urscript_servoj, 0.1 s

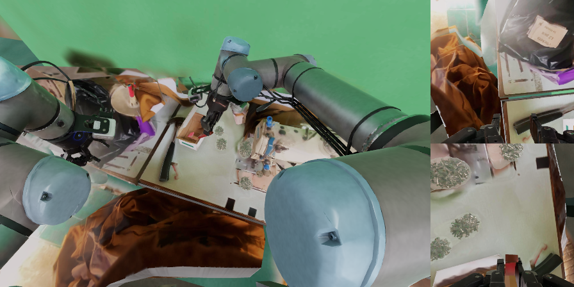R joints 99 -61 83 -99 -71 -48, 570 4 136, -25 29 -92, -77 52 37, 16. L joints 69 -107 118 -110 -86 97, 427 302 264, 17 0 -99, 88 -46 15, 40. Camera 144 -5 756, 51 -2 -86, -4 -100 0
servoj([1.7262, -1.0726, 1.4465, -1.7237, -1.2465, -0.8348]) # right
rq_move(207) # right
servoj([1.2020, -1.8737, 2.0577, -1.9159, -1.4976, 1.6904]) # left
rq_move(139) # left

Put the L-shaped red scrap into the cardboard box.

servoj([1.7268, -0.9397, 1.3336, -1.7127, -1.1439, -1.0772]) # right
rq_move(255) # right
rq_move(141) # left
